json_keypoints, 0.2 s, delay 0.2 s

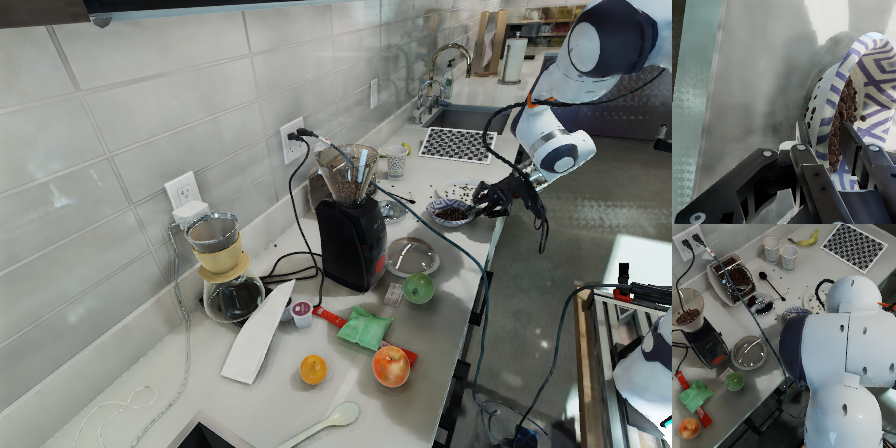R 396 -441 32, 71 20 -68, 66 17 73, 28. Camera 313 533 609, 42 -72 -55, -88 -47 -6
{"arm": {"points": [311.0, -465.1, 114.0, 380.1, -445.4, 15.0, 411.4, -437.4, 49.9]}}

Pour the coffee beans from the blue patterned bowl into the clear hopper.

{"arm": {"points": [317.6, -464.5, 107.1, 386.1, -447.3, 7.9, 414.7, -439.7, 37.8]}}
